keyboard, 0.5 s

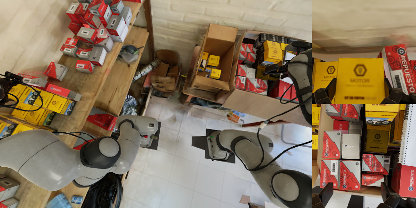R 601 644 328, 4 99 16, 97 0 -24, 86. L -707 496 211, -40 91 15, 36 1 93, 81. Camera 1054, -7 96 27, 100 7 0

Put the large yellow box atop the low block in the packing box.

L> d51 r41 s21 x1
